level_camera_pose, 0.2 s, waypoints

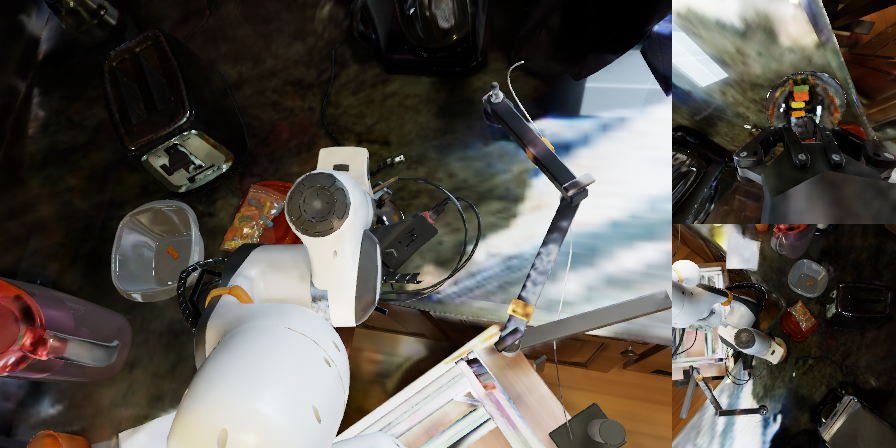R -224 904 300, -10 97 24, -77 8 -63, 34. Camera 961, -27 91 30, 96 28 0
R444726325490597524423508437034

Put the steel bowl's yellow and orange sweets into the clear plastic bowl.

R443726325488596526424508436033
